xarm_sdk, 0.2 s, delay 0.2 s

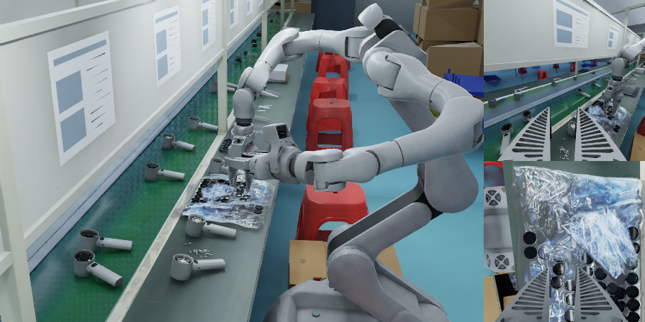R 435 -121 62, 4 1 -100, 100 -7 4, 46. L 368 394 359, 68 -70 -22, -71 -70 0, 46. Camera 157 1777 865, 13 -93 -34, -99 -14 0
right.set_servo_cartesian([434.6, -120.7, 61.6, 177.7, -0.5, 85.8])
right.set_gripper_position(323)
left.set_servo_cartesian([368.5, 394.0, 358.7, -179.0, -77.3, -46.5])
left.set_gripper_position(324)

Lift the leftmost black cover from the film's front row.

right.set_servo_cartesian([435.1, -123.4, 60.8, 177.7, -0.3, 86.2])
right.set_gripper_position(321)
left.set_servo_cartesian([368.4, 394.0, 358.7, -179.2, -77.2, -46.4])
